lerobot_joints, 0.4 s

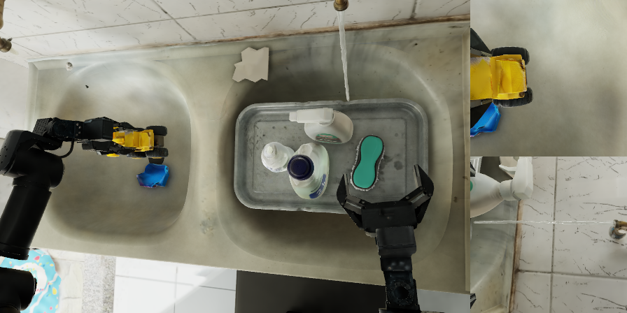R joints 44 -8 -6 -149 -9 28 5, 361 -225 374, 96 15 -24, 15 -99 0, 107. L joints -22 56 -32 -76 -8 -1 -75, 430 392 206, 1 -37 -93, -100 1 -1, 42. Camera 307 -202 1077, 9 32 -94, 4 -95 -32
{"right_j1.pos": 43.5, "right_j2.pos": -8.1, "right_j3.pos": -5.7, "right_j4.pos": -148.9, "right_j5.pos": -8.9, "right_j6.pos": 27.6, "right_j7.pos": 4.6, "right_grip.pos": 100, "left_j1.pos": -22.0, "left_j2.pos": 56.2, "left_j3.pos": -31.8, "left_j4.pos": -76.1, "left_j5.pos": -8.0, "left_j6.pos": -0.8, "left_j7.pos": -75.5, "left_grip.pos": 40}

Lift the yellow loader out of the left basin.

{"right_j1.pos": 43.5, "right_j2.pos": -8.1, "right_j3.pos": -5.7, "right_j4.pos": -148.9, "right_j5.pos": -8.9, "right_j6.pos": 27.6, "right_j7.pos": 4.6, "right_grip.pos": 100, "left_j1.pos": -13.6, "left_j2.pos": 70.2, "left_j3.pos": -22.9, "left_j4.pos": -101.5, "left_j5.pos": 1.8, "left_j6.pos": 14.9, "left_j7.pos": -77.4, "left_grip.pos": 0}
